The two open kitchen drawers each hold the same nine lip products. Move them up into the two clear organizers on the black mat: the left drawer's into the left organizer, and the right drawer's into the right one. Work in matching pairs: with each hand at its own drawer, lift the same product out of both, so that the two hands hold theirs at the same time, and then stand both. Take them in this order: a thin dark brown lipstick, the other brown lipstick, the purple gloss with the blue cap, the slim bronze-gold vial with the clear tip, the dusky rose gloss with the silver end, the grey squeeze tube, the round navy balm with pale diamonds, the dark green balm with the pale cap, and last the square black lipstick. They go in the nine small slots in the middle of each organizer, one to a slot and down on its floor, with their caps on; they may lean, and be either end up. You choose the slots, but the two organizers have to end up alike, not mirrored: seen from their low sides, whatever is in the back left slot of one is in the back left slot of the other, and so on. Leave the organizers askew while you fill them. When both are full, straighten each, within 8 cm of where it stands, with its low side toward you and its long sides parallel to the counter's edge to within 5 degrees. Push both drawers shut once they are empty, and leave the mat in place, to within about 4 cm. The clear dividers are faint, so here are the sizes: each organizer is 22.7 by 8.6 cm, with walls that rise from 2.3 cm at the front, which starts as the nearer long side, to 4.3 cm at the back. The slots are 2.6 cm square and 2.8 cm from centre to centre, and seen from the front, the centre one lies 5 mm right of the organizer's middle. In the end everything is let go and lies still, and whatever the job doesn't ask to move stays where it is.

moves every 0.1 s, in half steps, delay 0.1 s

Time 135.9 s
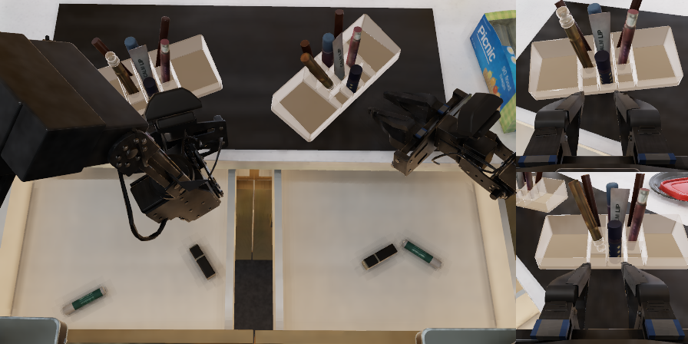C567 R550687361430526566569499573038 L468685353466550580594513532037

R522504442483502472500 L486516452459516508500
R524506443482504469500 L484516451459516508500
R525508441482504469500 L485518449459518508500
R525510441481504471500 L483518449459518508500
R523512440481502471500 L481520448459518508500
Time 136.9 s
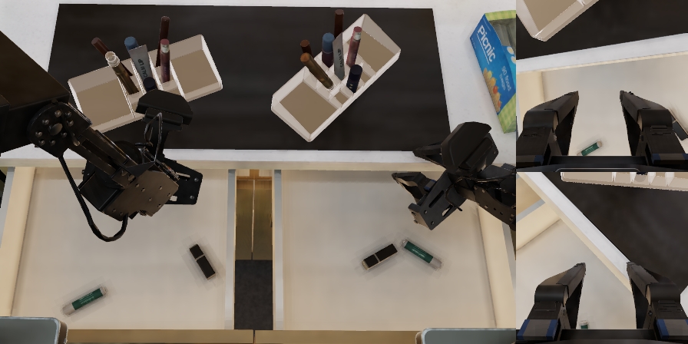C567 R559694339451567556567488573045 L461694333474585545594534490044

R518528441477500472500 L475530441460520504500
R521530444477500472500 L474532439461520502500
R521532444477498472500 L469538437460520504500
R524536447475500471500 L466544433460520504500
R523540445472500472500 L464546431460520504500
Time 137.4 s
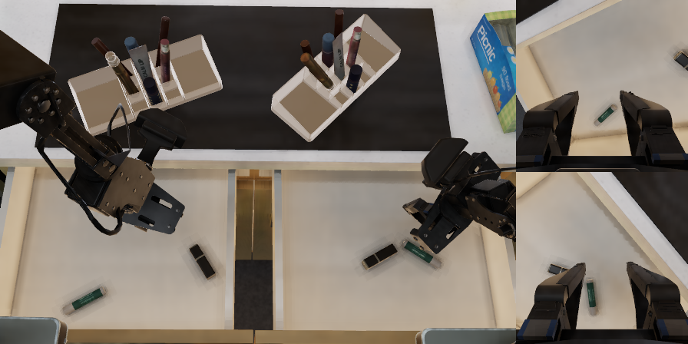C567 R564702328470585543564484575045 L454701320476595521587530461044

R523546447472500472500 L463550430459520501500
R521554446470498471500 L463552434461522502500
R520558452470500473500 L462558436461522502500
R519558462471500476500 L466558442465520502500
R513542471479500483500 L480542462477512500500
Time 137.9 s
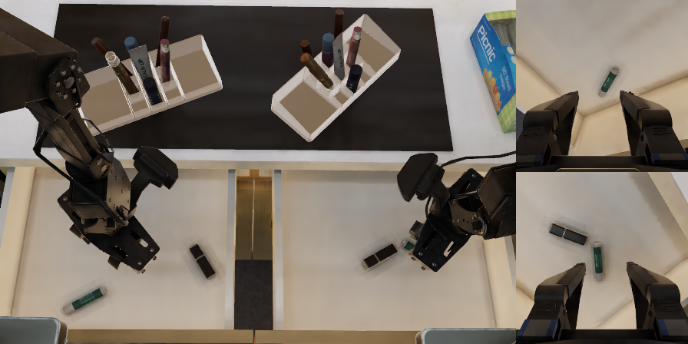C567 R569712319489596526559485579045 L446712307475597496575517436044

R511538476480502486500 L485536473481508499500
R510538480482500487500 L489536479483510500500
R505538481483500489500 L489536479483510500500
R505532482486500491500 L489530483485508499500
R503524482488500493500 L491524484489506500500
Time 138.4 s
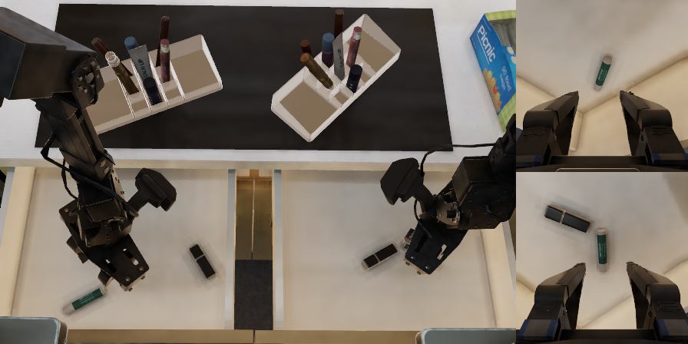C567 R571720317499599515558488581045 L442719302474595484568507427044

R502522484488500493500 L494520487492504499500
R502520488490500494500 L495520490492504499500
R501520485489500496500 L495520492492504499500
R501518485491500496500 L495518492492504499500
R501518487491500496500 L495518492494504500500
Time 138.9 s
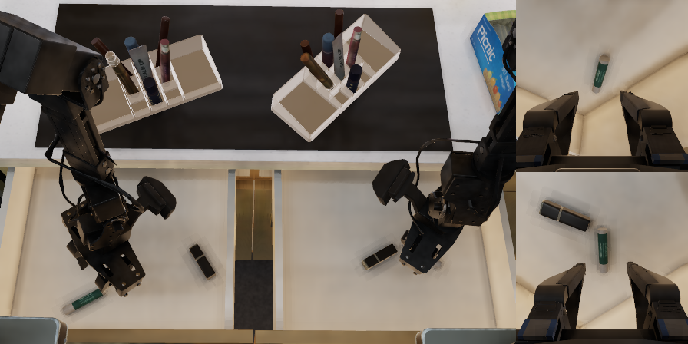C567 R572724317503599511557489581045 L441723300473594480565502424044

R499514487493500497500 L498514493
R497508486494500498500 L498508493
R499504487 L500504496
R499504487 L500502496
R499502487 L500502496
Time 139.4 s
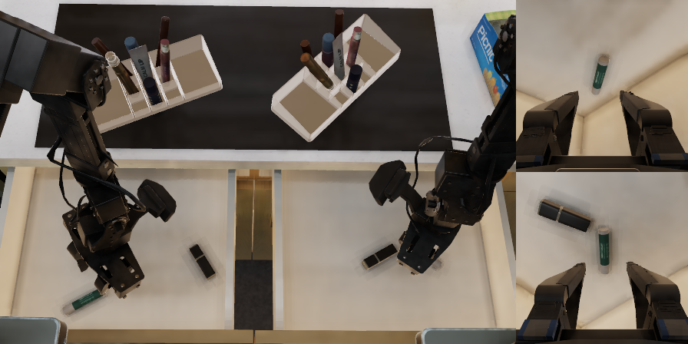C567 R572726317505600508557490581045 L441725300473594478564500423044

R499502487 L500504496
R500502489 L500502496
R499500491
R500500494
R500500494
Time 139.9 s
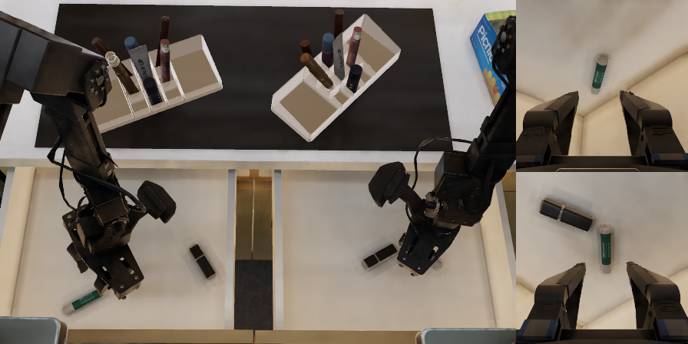C567 R572726316505600508557491582045 L440725299473594478564500423044

hold
hold
hold
hold
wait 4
R503526503497500501487 L494526493497502501490
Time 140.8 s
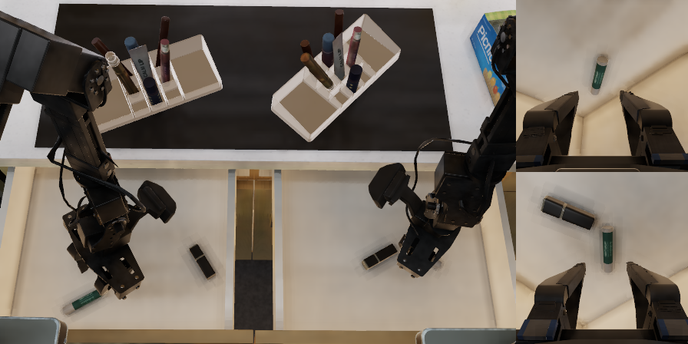C567 R572727315505600507557491582045 L441725299473594478564500423044

R504552506497500501487 L486552486497502501490
R506560513500500500492 L484562485498500499494
R508558514 L485558488
R508546518 L488544491
R508538518 L491536495
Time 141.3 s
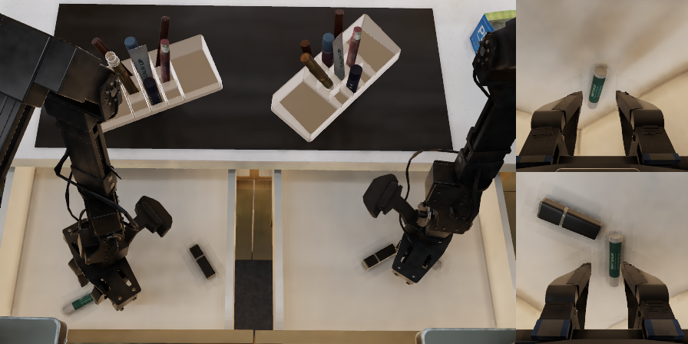C567 R572737314505600504556494583032 L438735296473593476564499423035

R508528514 L494526498
R507520515 L496520499
R506512513504504501485 L498510499500500500481
R506508513504504501485 L499504502502500501481
R506504513504504500491 L499502502502500501489
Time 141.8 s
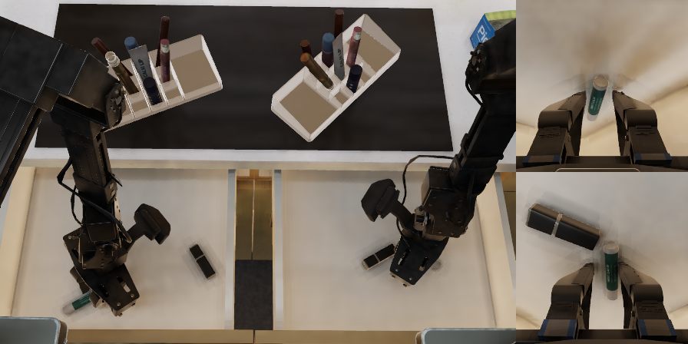C567 R573741315505600504555494583026 L437740295473593476563499422028

R504502512
R503500514504502500490 L500500500500500500490
R503500514504500501490 L500500500500500500490
R503500510502502501495 L502500501500500500494
R503500508502502501495 L500500500500500500495
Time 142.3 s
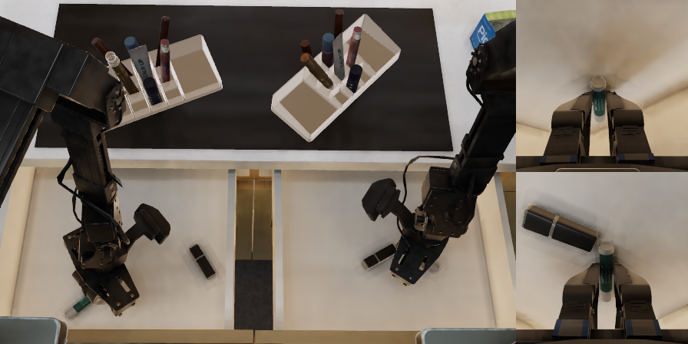C567 R573742315505600505556493583013 L436740295472593477563499423013

R503500508502502501495 L502500501500500500495
R502488507 L503488503
R502474507 L507476505
R500444506 L517448517
R499418504 L522424521
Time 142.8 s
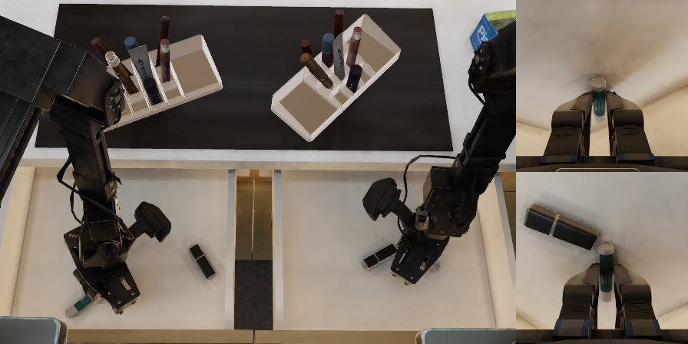C567 R573740315505600505556493583013 L437738296473593476563499422013

R498436506 L516442515
R499466504 L510470506
R499486502 L501488496
R500490504 L501492498
R499490504 L503492499
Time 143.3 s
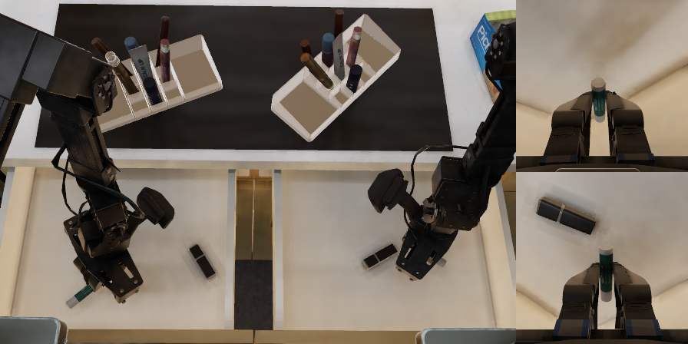C567 R573732315505600506557493582013 L439731298473593476564499423013

R499494504 L503494499
L503494499
hold
hold
hold
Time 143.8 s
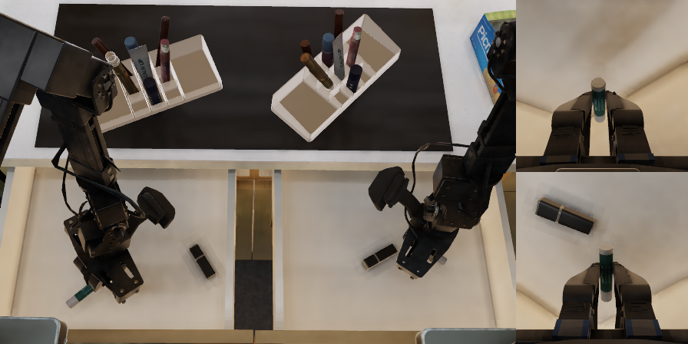C567 R573731316505600506557492582013 L440730298473593477564499423013

hold
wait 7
R495482509507502505490 L508484514509492499490
R487466517514500508490 L517466528519484496490
R480446529523500513490 L528448545527478496490
R474436533525498518490 L535438554531474492490
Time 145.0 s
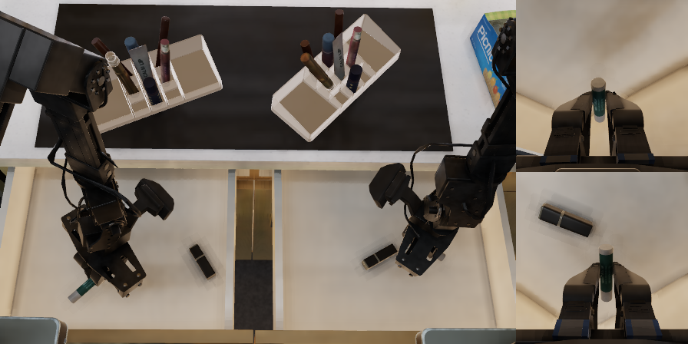C567 R571727318502599511557490581013 L441726301475595481569504428013

R471432536526498521490 L537432555533472491490
R474430539528498521490 L536432557533472491490
R474432539528498521490 L534432558533474493490
R474430541529498524490 L534432558534474494490
R474432539529500526490 L532434557535472492490
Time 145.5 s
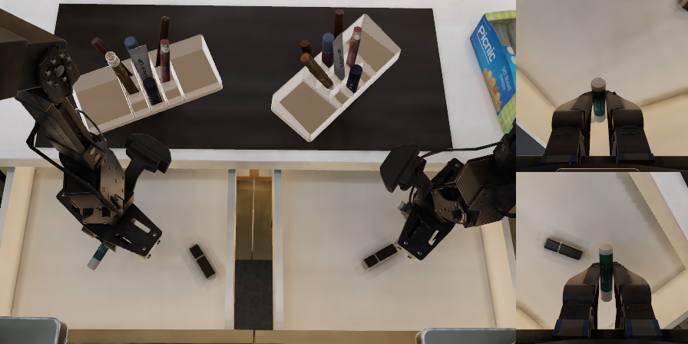C567 R565713325488595529558483580013 L448713312481598499583515447013

R475434538527500525490 L532436557535474492490
R476436540527500525490 L529438558535474492490
R475438542527498525490 L526440555535476492490
R475442544526498527490 L522444554535476492490
R477444545526500527490 L523446558537476493490
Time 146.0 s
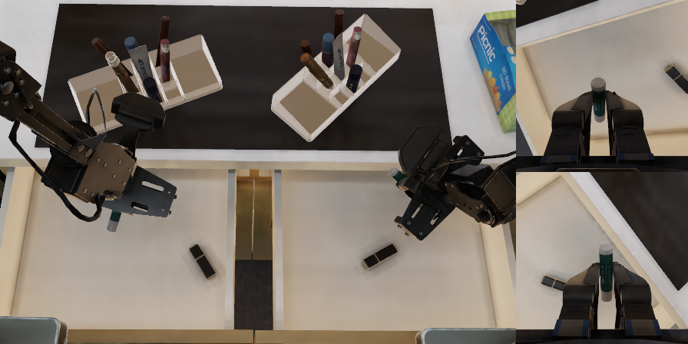C567 R558697334469582548560478577013 L455697325485596524595521476013

R475446548526500527490 L521450557538476491490
R474450546523498528490 L519452557538476491490
R476454551523498528490 L515456557538478491490
R478458558524498526490 L513458556538478489490
R476464562526498527490 L509462559538478489490
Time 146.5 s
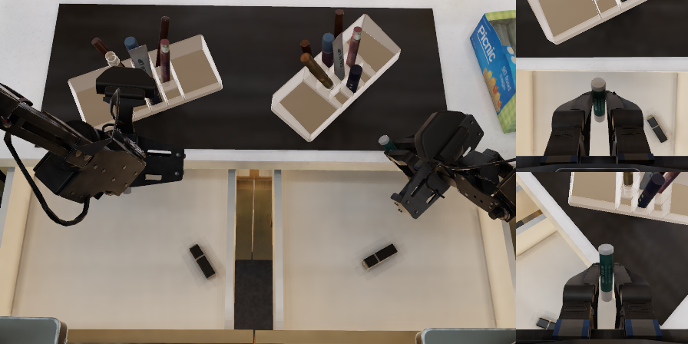C567 R551686343453565560563477574013 L459687336484587547599517503013

R473472558523498528490 L507464560541478488490
R472480558521498529490 L505470560541478488490
R471484559521498529490 L504476563540480490490
R468490561521496529490 L500484566540480490490
R463496557519494529490 L500490568539480487490
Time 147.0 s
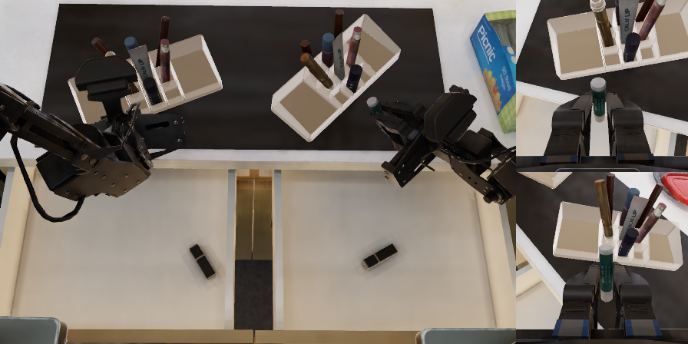C567 R546679355441543568566477571013 L458680347480572567597504524013

R472498539514496520490 L500494549527488491490
R473502532511496517490 L495498545524490494490
R473506532511496515490 L492502548522488493490
R473506532510496514490 L490502550522486493490
R477506527508498514490 L490502543519488495490
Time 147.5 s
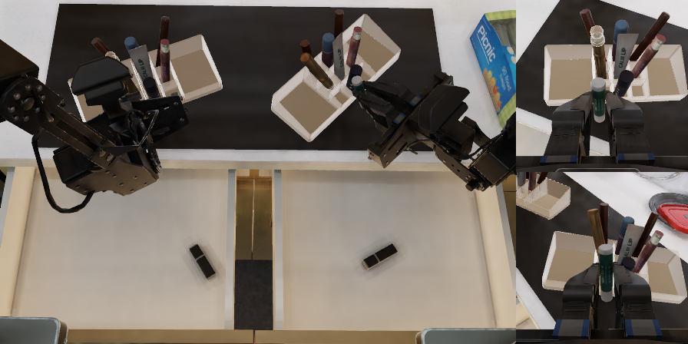C567 R540678363434527570566478571013 L458679356478559578594492533013

R485504522506500511490 L492502533515492495490
R487506517505500508490 L494504528510494495490
R488508515503498508490 L494504528510494495490
R487506517503498508490 L493504529512494496490
R487506518505498508490 L493504529512494496490
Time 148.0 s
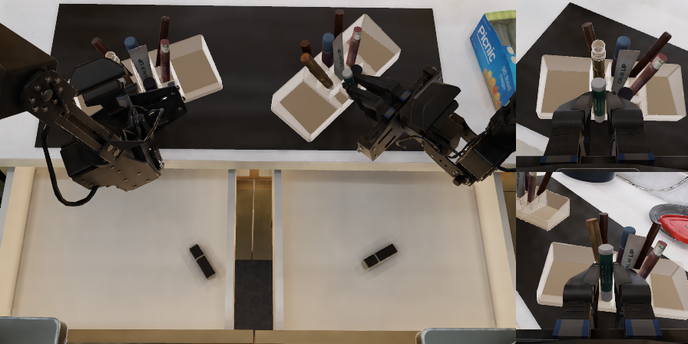C567 R537679366432521570567479571013 L457680360476553581592486537013

R485506516505498508490 L493502529512494496490
R489506513503500508490 L494502526510494497490
R492504510502500505490 L495502519505496498490
R495502507 L497502514
R498502506 L497502514
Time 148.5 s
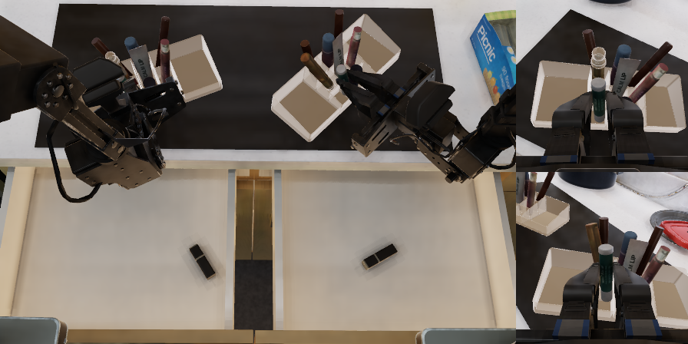C567 R535679368431517570567479571013 L456680363474549583591483538013

R500502506 L495502513
R500502506 L496502511
R500504504 L498500510
R499504502 L499498508
R501502503
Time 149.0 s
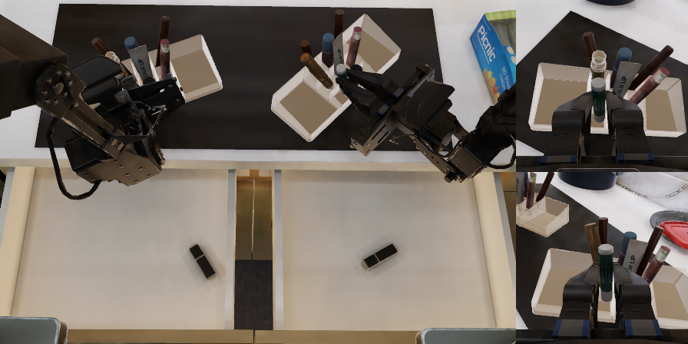C567 R535679368431516570567479571013 L456680364474549583590482539013

hold
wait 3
R499502502499502502490 L502502501
R497506503 L500506500503500499490
R495510502 L497512501
R493516502 L501514503
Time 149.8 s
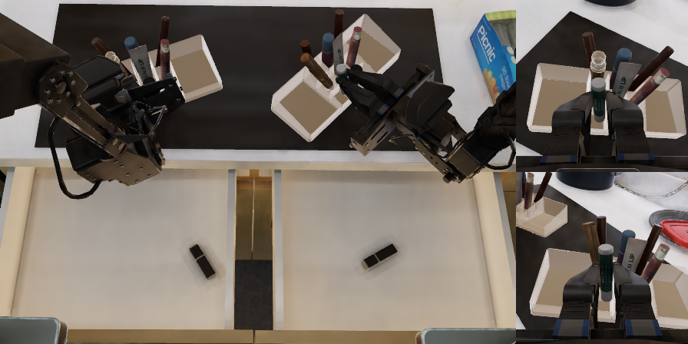C567 R535680369431516571568480571013 L456681365474548584590481539013

R495518502 L499520502
R496520500 L501520503
R496514500 L499514502
R496512500 L500512500
R496512500 L500514500
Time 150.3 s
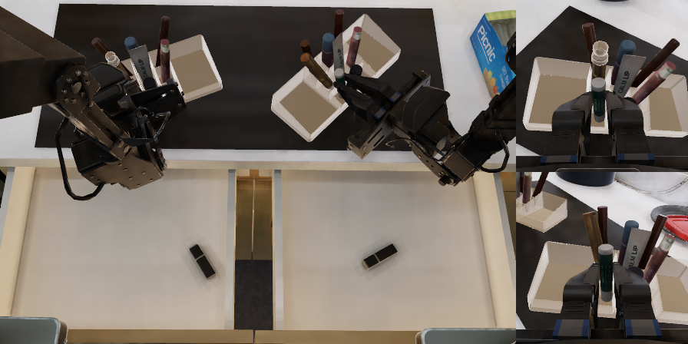C567 R535684369431516571568481571013 L456685365474548584590481538013

R496512499 L499510502
R498512499 L500512500
R498514499 L500514500
R498512499 L500512500
R498504499 L503506499
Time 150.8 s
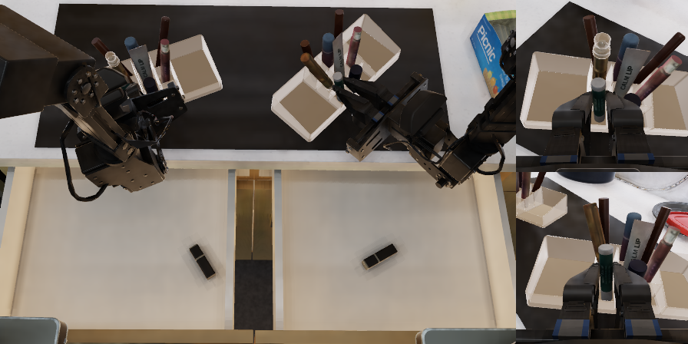C567 R534687369431516571568481571013 L456687365474548584590481539013

hold
hold
hold
hold
R497500501500500500514 L501502498500500500514
R497500501500500500508 L503500499500500500508
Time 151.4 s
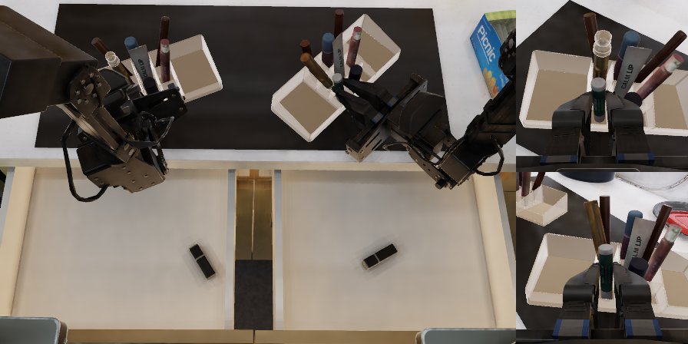C567 R534687369431516571568481571014 L456688365474548584590481539014

R497500501500500500505 L501500498500500500505
hold
hold
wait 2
R511498487 L504498484
R522494476 L510494469
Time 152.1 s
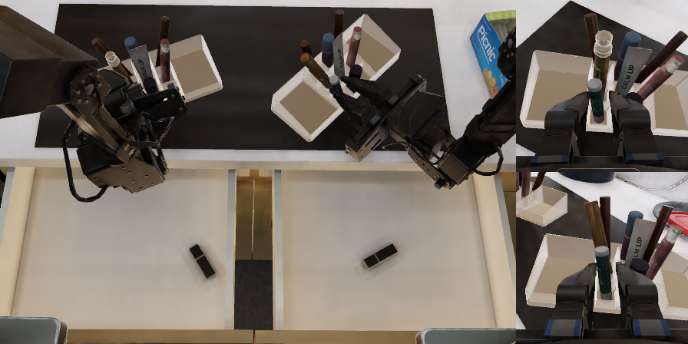C567 R534687369431516571568481571020 L456688365474548584590481539021

R537482459 L516484446
R552470447 L518470430
R543468465 L513470449
R522482466499496487500 L509490459494500493500
R506500455494492470500 L502510460485500488500
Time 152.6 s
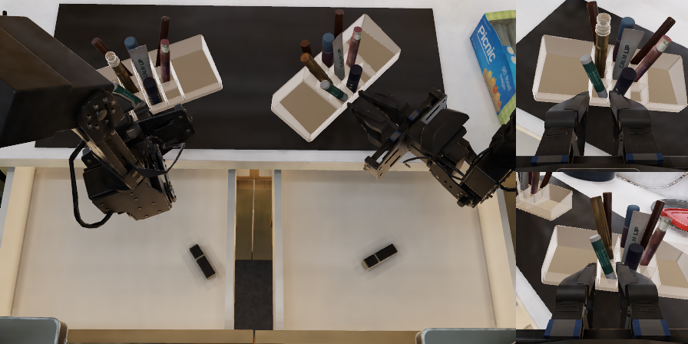C567 R540685362431516570568481571020 L459685356475548584590481538021

R500510444492488460525 L506518455480502484525
R499514440490488460525 L510522452479504483525
R496516438490486460515 L513522454479504483515
R498516439490486460500 L512522453477504483500
R498518439490486460500 L513520454477504483500
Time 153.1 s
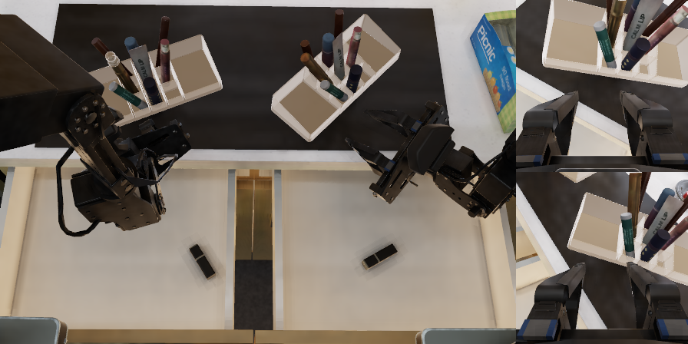C567 R540689350433541563553466578045 L460690347481562576587475542045

R500518438490488460500 L510522450477504483500
R502520439488488459500 L509524450478504485500
R504520439488488459500 L510524452478502485500
R505520442488486459500 L510522452478502485500
R506522440488486459500 L510522452476502484500
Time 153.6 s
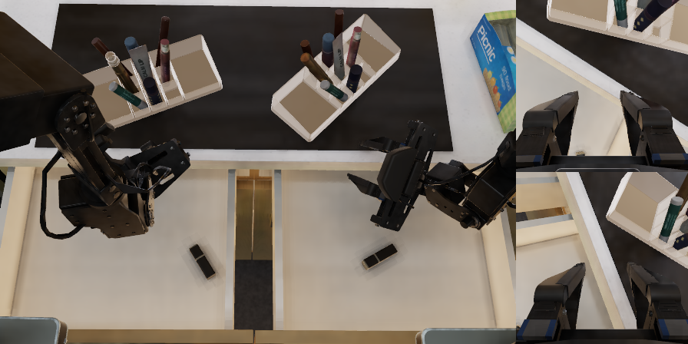C567 R540694339443562554534458584045 L463695338491574566584470545045

R508524441488486459500 L510522452475504486500
R508524441488486459500 L507522453475502486500
R513524443487486461500 L506522455477500487500
R515526444485486460500 L506522455477500487500
R516526446485486460500 L506526455475500488500
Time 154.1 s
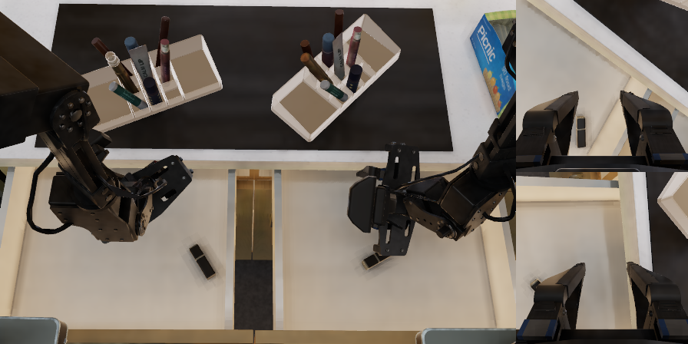C567 R541700328460581543509457590045 L467700329502585553581468549045

R516526446485486460500 L505528453474500490500
R516528446485486462500 L503532452473500492500
R519528450485486462500 L505534453473500492500
R521534450483486461500 L508536458473500492500
R523540451481486461500 L511538461473500492500
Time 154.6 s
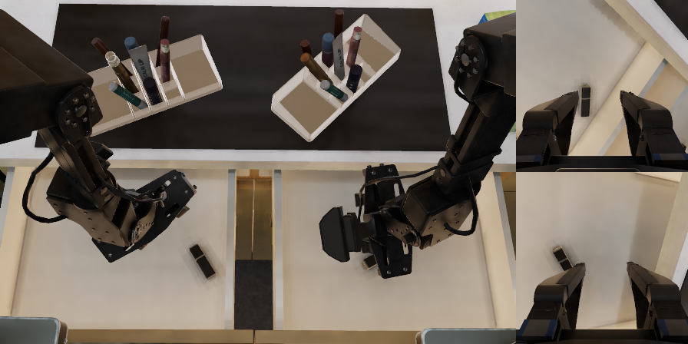C567 R545707318484594530482467593045 L471706319511593536577469556045

R523544455480486462500 L513540466473502492500
R524546460480486462500 L514544469475502493500
R526550465481486465500 L512546475477500493500
R523548468482488469500 L510546480478500496500
R517534479488496480500 L504532484484502498500
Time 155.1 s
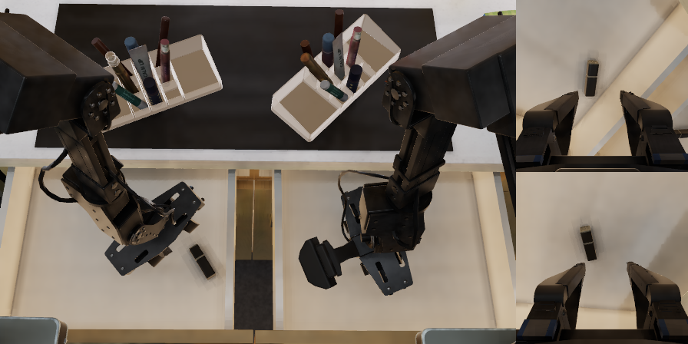C567 R549716311508598519461485591045 L476715313518596519573473562045

R515530482489498485500 L500528489487502499500
R516530487490496488500 L498528493489500500500
R514528486490496488500 L498528495489500500500
R512524485492496488500 L496524494491500501500
R508518486492498493500 L496518499494500500500
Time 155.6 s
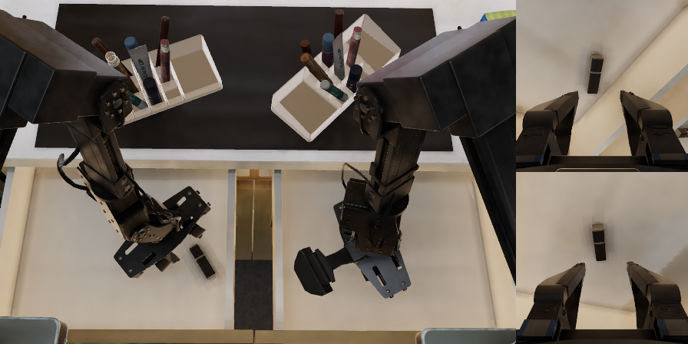C567 R552723310518597514455495589045 L478720312521597511573477564045

R508516486494498493500 L495516496494500500500
R508518490494498493500 L494518498493500502500
R511520489492496493500 L494518500493500502500
R507516492494498493500 L494516498
R506510490495500496500 L492510499
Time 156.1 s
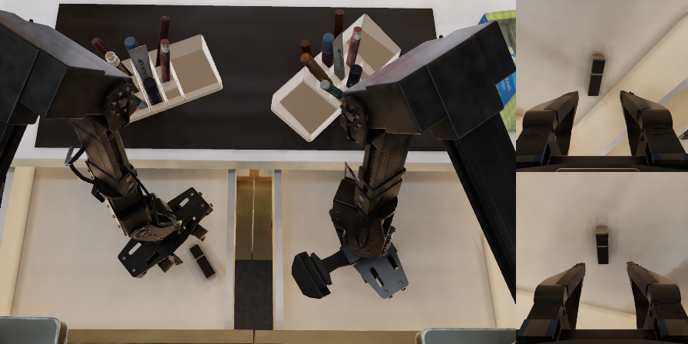C567 R553726310522597513452499588045 L479724312522597508573478565045

R507506488 L494506500
R504504489 L493504497
R507504488 L493502497
R504502489 L493502497
R504502491 L493502497
R502502494 L493502497
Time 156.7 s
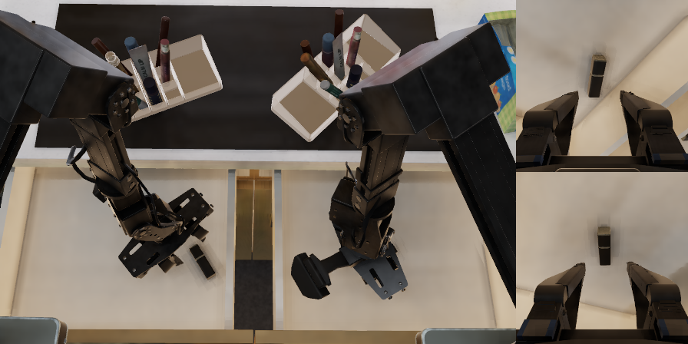C567 R553727309524596512452501588045 L479725312522597507573479565045

R501502496 L492502499
R501500496
hold
hold
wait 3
R506526502500500500489 L506524502500500500495
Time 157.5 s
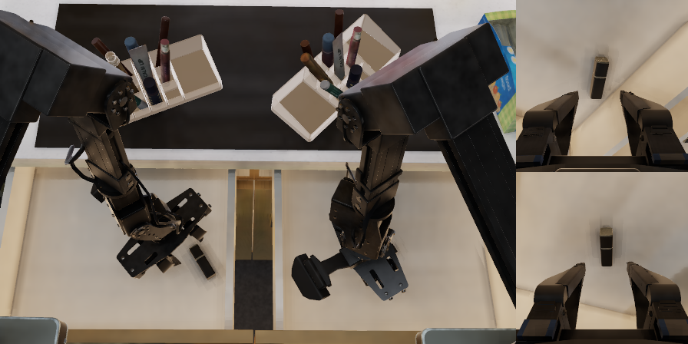C567 R553727309524597511452502588045 L478725312521598506573480565045

R512552502498498499489 L512548502501500498495
R513560511500500500493 L513558505
R514556514 L516556504
R511546515 L516544504
R510536514 L514536503
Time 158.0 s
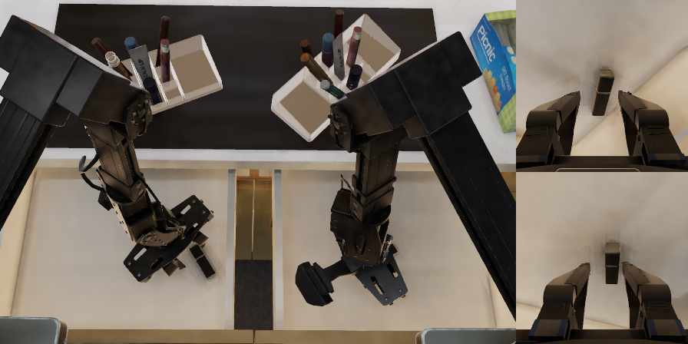C567 R555737308524597509451504587035 L479735312521598506572480567041

R508526512 L516524504
R505520510 L513518501
R502510511504502501485 L511512500500504500479
R501504509502502501485 L511508500500504500479
R502502507502502501491 L509504499500504500487
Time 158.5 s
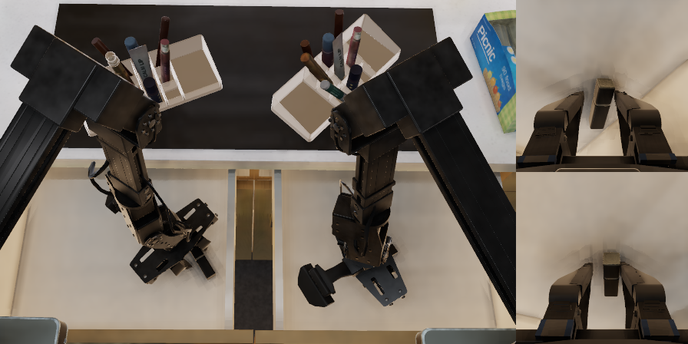C567 R556742309524597510451504587025 L480740313521598506572480566027

R502502507 L507502498
R501500509502502501489 L509502499503502499488
R501500509502502501489 L509500499503502499488
R502500507502502501492 L507502498500502500491
R502500505502502501493 L507502498500502500491
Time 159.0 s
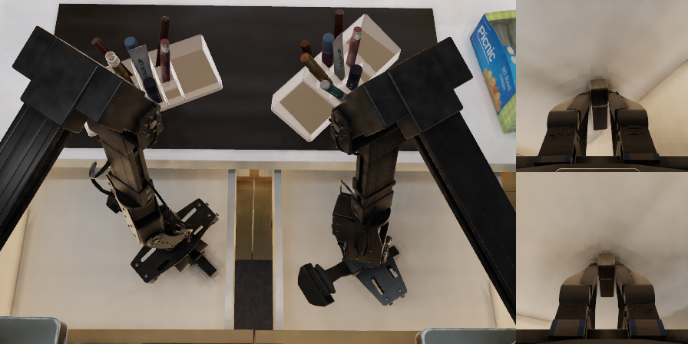C567 R557742309524597510451503587017 L480740313521598506572480566018

R500500504502502501493 L506502496500504500491
R497488503 L503488499
R494474500 L500476496
R487446495 L495446496
R479420494 L488418498
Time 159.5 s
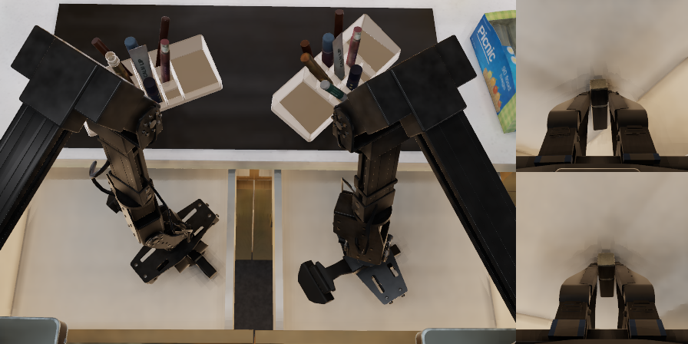C567 R557740310524596510453502588017 L480738312521598506573480566018

R479438492 L491436501
R486468492 L495466502
R494488493 L495486502
R496490494 L495490502
R495490496 L496490505
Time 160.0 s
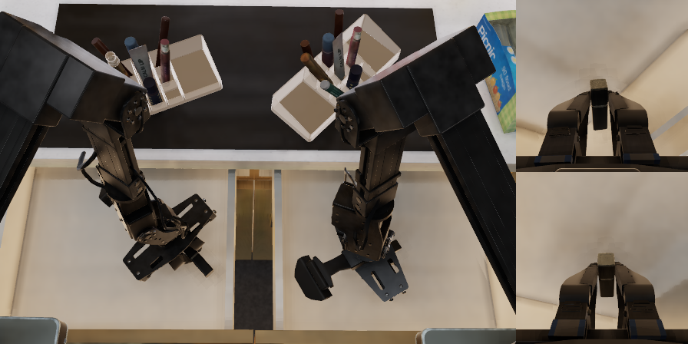C567 R555732309524596511453502588017 L479730312521598506574480564018

R495492496 L500494504
R494494498 L497496503
R496496499
R497498501
hold
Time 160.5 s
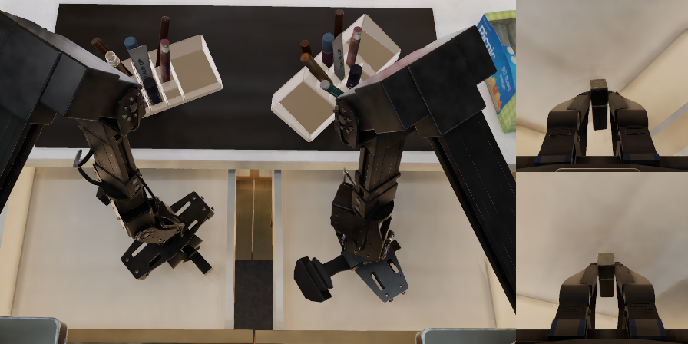C567 R554731309524597511452502588017 L479729312521598506573480565018

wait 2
R502482507503506508490 L497488507507502503490
R502466518507514515490 L494474517513504505490
R503444531512522526490 L493456525521504506490
R509434538515526529490 L495446530527506508490
R510430540516526532490 L497442531531506510490
